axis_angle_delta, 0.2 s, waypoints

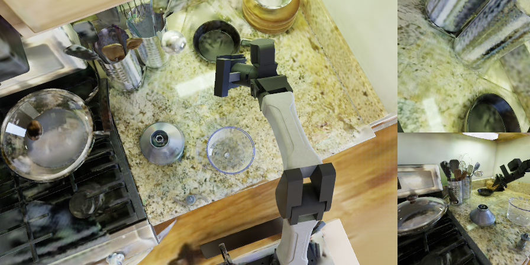R 594 -23 99, 63 55 -54, 76 -32 56, 44. Camera 246 165 903, 22 -7 -97, -33 -94 0

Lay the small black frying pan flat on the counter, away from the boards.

position: 0.7 0.0 -0.5; rotation: -0.39 -0.92 -0.04 0.4; gripper: 4.4
